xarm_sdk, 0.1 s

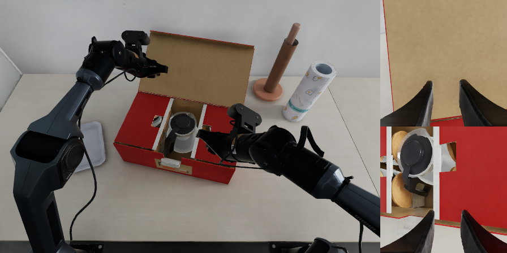R 268 -76 205, 46 32 -82, -22 -86 -46, 27. L 545 114 215, 56 -32 -76, -31 -94 17, 27. Camera 0 -1 718, 54 -1 -84, -1 -100 1
right.set_servo_cartesian([267.8, -76.4, 204.8, -150.8, -19.1, -24.6])
right.set_gripper_position(227)
left.set_servo_cartesian([545.0, 113.6, 215.3, 167.5, -38.8, -10.1])
left.set_gripper_position(227)

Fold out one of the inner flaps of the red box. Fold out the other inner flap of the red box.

right.set_servo_cartesian([310.2, -66.1, 197.0, -148.8, -18.4, -24.8])
right.set_gripper_position(231)
left.set_servo_cartesian([473.6, 107.1, 201.2, 157.9, -28.8, -6.3])
left.set_gripper_position(230)
